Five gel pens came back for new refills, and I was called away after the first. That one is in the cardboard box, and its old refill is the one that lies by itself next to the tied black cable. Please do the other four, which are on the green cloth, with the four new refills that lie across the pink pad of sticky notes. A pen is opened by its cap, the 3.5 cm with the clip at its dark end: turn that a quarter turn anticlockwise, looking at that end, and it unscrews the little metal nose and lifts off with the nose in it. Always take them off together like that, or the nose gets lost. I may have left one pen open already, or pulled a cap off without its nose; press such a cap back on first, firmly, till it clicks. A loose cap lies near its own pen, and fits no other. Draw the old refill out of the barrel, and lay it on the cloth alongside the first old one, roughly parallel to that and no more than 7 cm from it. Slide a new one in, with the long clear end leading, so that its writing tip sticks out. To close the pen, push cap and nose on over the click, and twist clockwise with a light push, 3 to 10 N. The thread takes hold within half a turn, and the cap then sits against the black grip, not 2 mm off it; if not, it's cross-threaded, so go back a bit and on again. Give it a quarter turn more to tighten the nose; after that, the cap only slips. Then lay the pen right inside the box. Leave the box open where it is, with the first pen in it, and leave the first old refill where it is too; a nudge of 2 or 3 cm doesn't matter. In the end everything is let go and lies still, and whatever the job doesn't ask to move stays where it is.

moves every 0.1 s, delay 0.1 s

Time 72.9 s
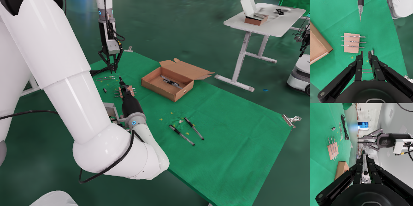C539 R463621437469500595500400501008e472581315 L449626470500600496406498466016e400510484

R487498535 L508488497503503500500
R490498525 L504495499
R495500512 Le501493498
R496499504 Le500493499
R497500500 L501498501
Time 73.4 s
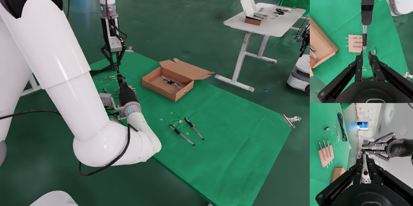C539 R459620450469500595500400500008e470584320 L452622468500600499405500469016e405505481

R497500500
R498500500
R498501500
hold
hold
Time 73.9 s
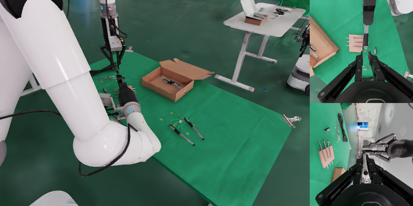C539 R459621450469500595501400500008e470584320 L452621469500600500405500469016e405504481

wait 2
L500501498
L501501496500499500500
L501501496
L500500498
L499500499500500500484
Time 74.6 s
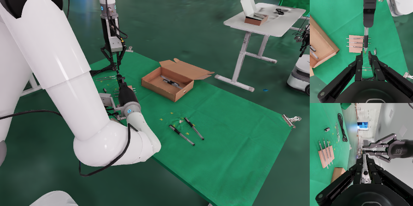C539 R459620450469500595501400500008e470584320 L453621468500600500405500469016e406504481

L500500500500499500484
L500500500500499500492
hold
hold
hold
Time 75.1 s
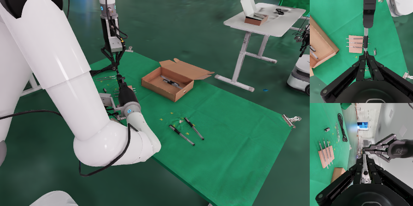C539 R459620450469500595501400500008e470583319 L453621467500600500405500468002e405504481

R504500488 L499500503
R508500476 L499500505
R513500461 L497500511
R515500453 L494501515
R514501458 L491501523
R511501468 L489501528e487498506
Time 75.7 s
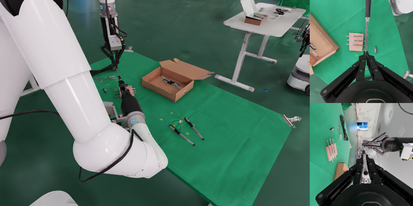C539 R464620435469500595500400500008e472581315 L452621472500600500405500469002e403504482

R506501484 L487501534e486498507
R503501495 L488499536
R500500500500501499493 L477513534499481501499
L465528530498463502499
R499501499 L458536528497458502499
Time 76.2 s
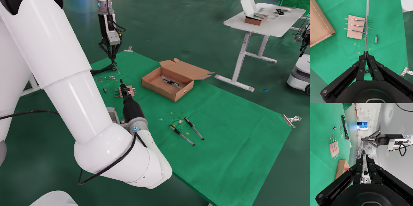C539 R465620429469500595500400500008e473579314 L444624488500600499412499452002e395505486

R500501499500501500493 L457536529498457502499
L456536529499457502499
L457537529500458502499
L456537529501458501499
L455537529501458501499
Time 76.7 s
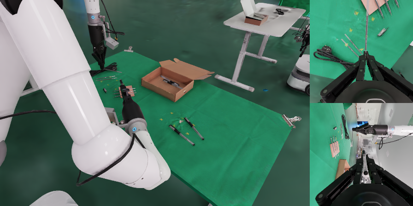C539 R465620429470500595500400500008e472579313 L424641503499600497472497404002e381515491

L457537527502461500499
L460538525502463500499
Re504497498 L474534513501479500499
Re504497498 L486529504500492501499
L497520498
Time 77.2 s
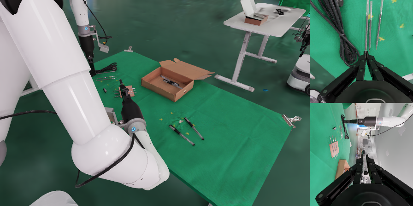C539 R465620429470500595500400499008e473579313 L408658515500600500527500404002e370524492

L500514497e500513498
L502507497e498509499
L498504498
L498501499
hold
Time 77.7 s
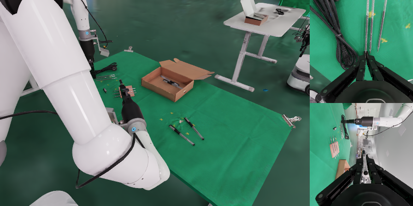C539 R465620429470500595500400500008e473579313 L408663514500600500528500404002e371529491

hold
L500501499500500500514
L500501499500500500510
L500500499500500500506
hold
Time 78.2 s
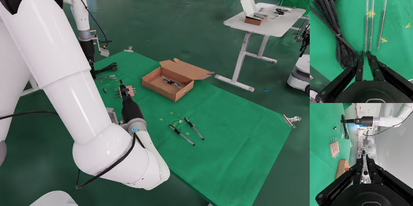C539 R465620429470500595500400500008e473579313 L408663514500600500528500404011e371528491

hold
hold
L506485497
L512470494
L530476487500501499500
L542490481499502499500
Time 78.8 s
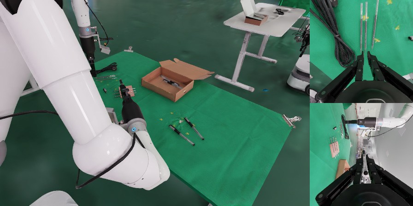C539 R465620429470500595500400500008e473579313 L413656511500600500530499405011e374525491

L550498472499504499506
L552499471500502498506
L552499471500503498500
L551499473501504498500
L550499472502503498500
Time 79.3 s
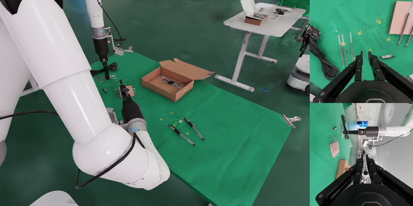C539 R465620429470500595500400500008e473579313 L434655499502600499528498404016e387525489

L549499472502504498500
L536499479501504498500e524507490
L525499487e515508493
L508502494
L502502496
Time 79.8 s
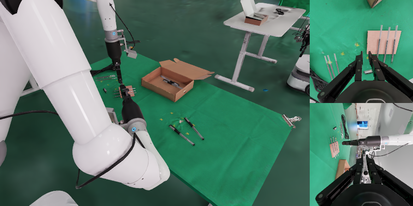C539 R465620429470500595500400500008e473579313 L452655490506600501524499403016e400526485

hold
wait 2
L495501484501501502500
L490501468500502505500
L492500469499504504500
L496499482500502502500
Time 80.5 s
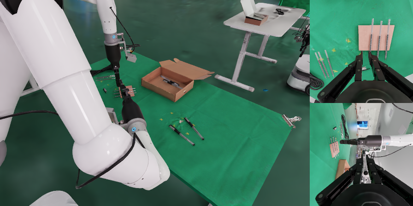C539 R465620429470500595500400500008e473579313 L450655481502600500523500403016e402526484

L498500494
hold
hold
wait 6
L499505500
L499510500
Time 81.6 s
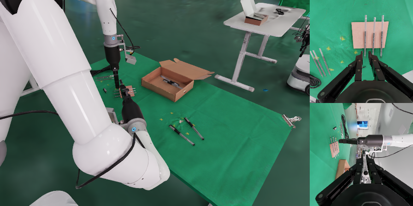C539 R465620429470500595500400500008e473579313 L449655479500600501522500402016e403526483

L499513499
L499514498
L500511498
L499509498
L500505498499500500483
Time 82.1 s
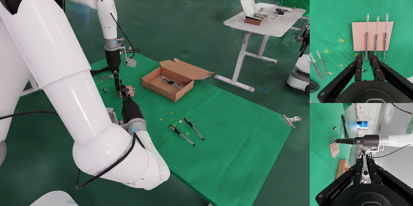C539 R465620429470500595500400500008e473579313 L449660479500600501522501402016e404529482

L499503498499500501483e499508499
L500501497499500500492e499506499
L499502496
L499501497
L499501499
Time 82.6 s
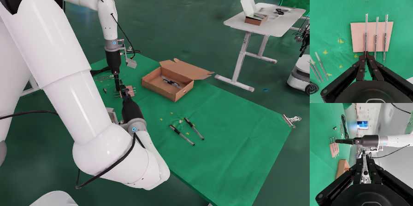C539 R465620429470500595500400500008e473579313 L449661479500600500521500402002e403530482

R500500502 L499481498500505501499
R500500504 L499460498500510501499
R499500505 L504453499500525500499
R498500505 L506457500500537499499
R498500503 L505462498499540500499e498483502
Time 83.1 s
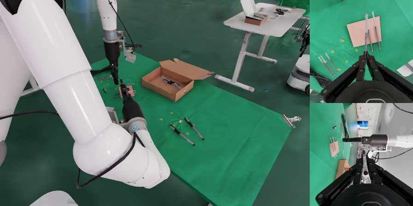C539 R466620430470500595499400500008e473579313 L448648478499600500494500400002e403523483

R498500501 L504464498499540500499e499484501
L503465498500540499499
L504465496500541499499
L505464497500541499499
Re503497497 L504464497500540499499
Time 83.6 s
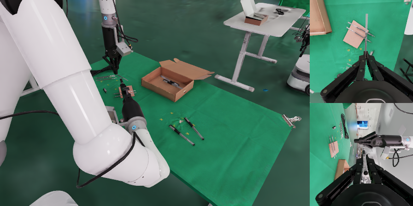C539 R465620431470500595499400499008e473579313 L449631476499600500425499433002e403513483

Re503497497 L506471489500531499499
L508479483501522499499
L507489484500512499499e507482494
L505495488500503499499e505485495
L504497497
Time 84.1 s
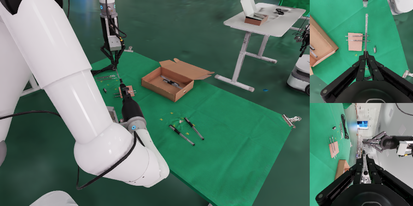C539 R465620431470500595500400500008e474579313 L451621470499600500405499469002e404506482

L503498497
hold
hold
R499499503
R498499506
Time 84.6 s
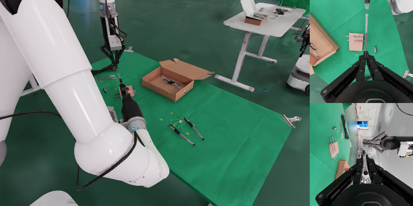C539 R465620431470500595500400500008e474578313 L452620470500600501405500469002e405504481

R498499507
R497501506
R497500505492500523493
R497500504485500546493
R498499503483500552493 L501500498
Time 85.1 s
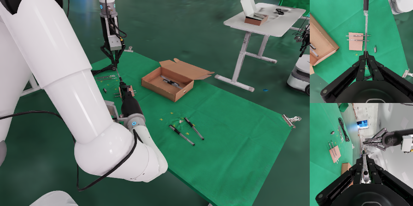C539 R464620434470500595524403508008e475578312 L452620470500600501405500469002e405504481

R499499505483500552493 L501500498
R500499504491500528493 L501500497
R500498502499500505493 L502500496
L502501495
L502501495
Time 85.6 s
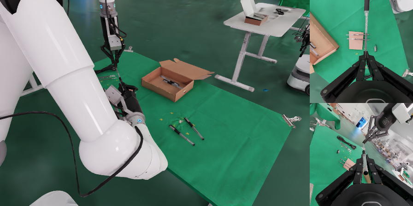C539 R464620435470501595570433523008e477576312 L452620471500600502405500469002e404504481

L501500495
L501500495
L501501495
L501501495
R501499494508500478493 L501500495
R503500486515500455493 L501500495
R502501485517500449493 L500501498
R501502487516500449493 L499501502
R498501496509500472493 L499501502
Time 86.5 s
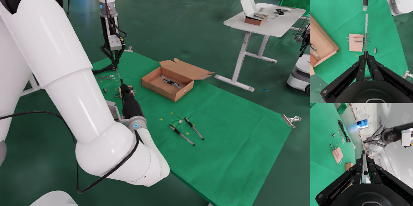C539 R466620430471500596514401505008e475577312 L452620469500600500405500469002e405504481

R497501502502500494493 L499500502
R496500505
R497500506
R497500503
R498501501
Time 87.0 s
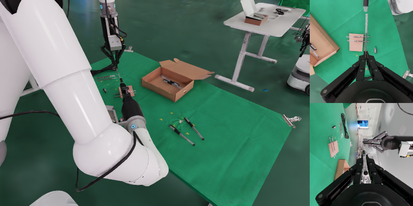C539 R465620432471500596499400500008e474578312 L452620469500600500405500469002e405504481

hold
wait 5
R499499500
R498498500
R498499503
R499500505
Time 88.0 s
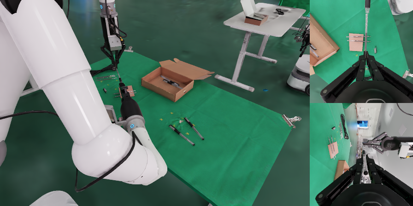C539 R464620432471500596500400500008e474578312 L452620470500600500405500469002e405504481

R499499505493500523493
R498499504486500546493
R500499504484500552493
R501499505483499551493
R501499503490499528493
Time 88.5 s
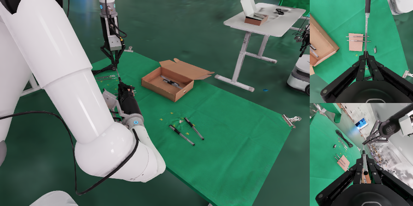C539 R463620434470500596560422519008e475577312 L452620470500600501405500469002e405504481

R502500501498500505493
hold
hold
hold
hold
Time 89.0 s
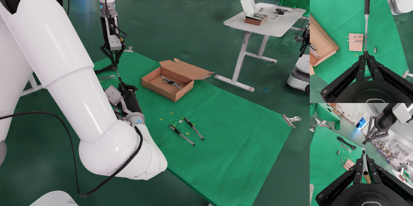C539 R464620435470501595571433523008e476577313 L452620470500600501405500469002e405504481

R496500510505500484493
R493500521510500468493
R488501531513500462493
R487501537514500459493
R489500533511500466493
R492499526509500472493 Le502493497
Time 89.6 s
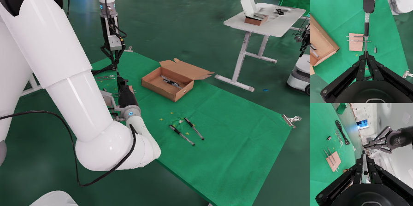C539 R459620447470500595518402506008e473581316 L452620470500600501405500469002e405504481

R496500514505500485493 L500500500500500500517e502493497
R498499506502500497493 L501499500500501500517
L501500499500501500513
hold
hold
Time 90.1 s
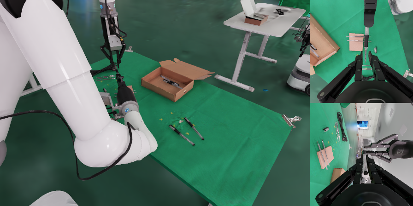C539 R458620452470500595500400500008e471583320 L452620470500600501405500470017e405502481

hold
hold
R503500489 L499493504
R507500479 L498486508
R515502457 L488494519495496499508
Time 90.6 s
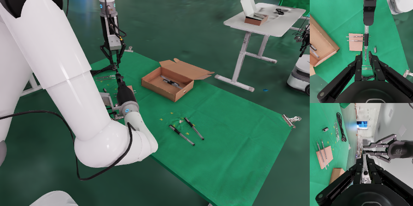C539 R458620450470499595500400499008e471583319 L452619470500600500404500471018e403503482

R521502441 L480506525490493498508
R518504450 L467531523487490498506
R513501467 L463549512485491498500
R506499485 L460558507486491498500
R503500495 L461558507487490498500
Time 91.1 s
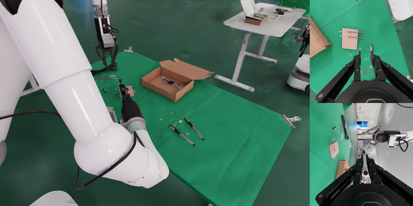C539 R465620430470500595500400500008e474579313 L441630479505598483407498464026e388513489

L468554504489491496500
L474552504492490495500
R502501499 L484537500495493496500
R502501499 L491525499497495498500
L499512498498498498500
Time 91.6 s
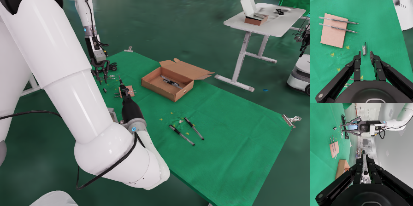C539 R465620429470500595500400500008e474578313 L430652481515595471411499454026e373530491

L499505499
hold
hold
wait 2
L500506501500498500500
L500511501500497500500
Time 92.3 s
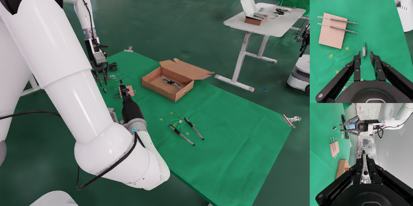C539 R465620429470500595500400500008e474578313 L430655481516594470412500452026e372533490

L499516500
L499518500500498501500
L500515498
L500511497
L500506499500500500474
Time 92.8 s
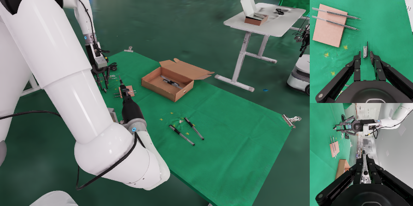C539 R465620429470500595500400500008e474578313 L430661482517594471414500449026e373536490

L500502499500500500474
L500500500500500500485
L500500500500501500487
L500500500500501500487
L500500499500500500487
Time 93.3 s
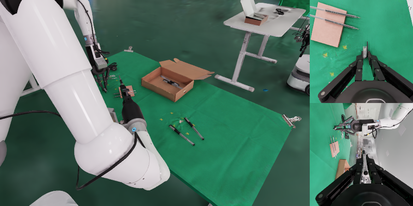C539 R466620429470500595500400500008e474578313 L429662482517594471414500449014e374536489

L504478497499501500490
L508456496499503500490
L524445493500506499490
L537445487500510499490
L544446482500513499490
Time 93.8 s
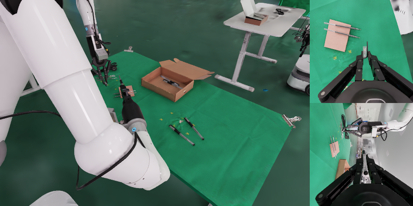C539 R466620429470500595500400500008e474578313 L434647478515594468411498454014e377529490

L546445481501513499490
R498500506499500501493 L538450481502510499490
R496500511 L531455481502508499490
R496500511 L517470487501505499490
R496501509 L510481492
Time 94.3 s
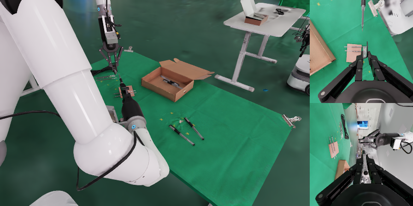C539 R465620432470500595500400500008e474578312 L451624469510594467405499469014e394516488

R497501505 L501492497
R497502502e504499502 L500496499
R498502500
hold
hold
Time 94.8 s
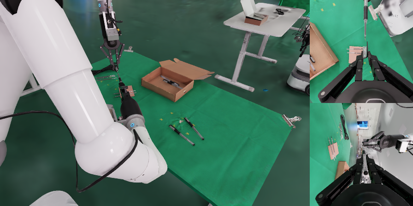C539 R464620433470500595501400500008e475578313 L453621467510594467405500470014e395514487

hold
hold
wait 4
R499498503
R497497506
R496498508
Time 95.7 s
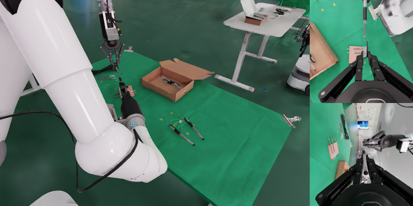C539 R464620435470500595500400500008e475578313 L453620467510594467405500470014e395514487

R496500510
R495500512
R493500513
R494501514
R493500516
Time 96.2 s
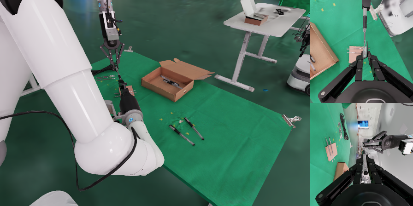C539 R462620440470501596501400501008e474579314 L453620467510594467405500470014e395514487

R494499516
R494498514
R495500512
R495501511
R495501509
